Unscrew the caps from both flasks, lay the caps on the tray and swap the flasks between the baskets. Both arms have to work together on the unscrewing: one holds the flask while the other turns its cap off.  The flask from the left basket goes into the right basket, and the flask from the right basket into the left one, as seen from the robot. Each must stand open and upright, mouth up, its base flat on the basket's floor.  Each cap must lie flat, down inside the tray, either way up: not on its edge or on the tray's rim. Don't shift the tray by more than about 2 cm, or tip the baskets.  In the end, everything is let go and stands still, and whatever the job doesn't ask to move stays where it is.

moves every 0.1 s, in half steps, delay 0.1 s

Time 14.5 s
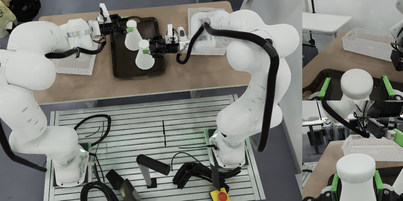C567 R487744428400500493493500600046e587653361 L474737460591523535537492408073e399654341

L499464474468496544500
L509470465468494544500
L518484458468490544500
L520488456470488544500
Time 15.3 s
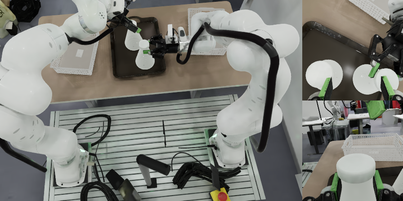C567 R487744428400500493493500600046e587653361 L481728444553582519558481421073e403648325

L525502461476484547500
L527502461477482547500
L520504468482486542500
L518504470485488536500
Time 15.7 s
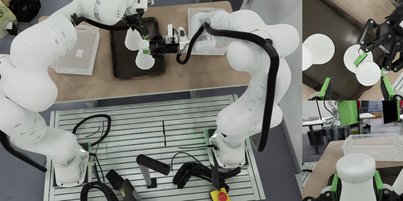C567 R487744428400500493493500600046e587653361 L487728435521597508571490430073e407650330

L509508479488490529500
L506508485493492523500
L506506489496494514500
L506506489499498506500
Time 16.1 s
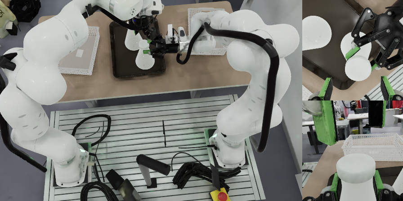C567 R487744428400500493493500600046e587653361 L489730429502600500577499436073e412654337

L501502494
L496502497
L496500501
L496500501
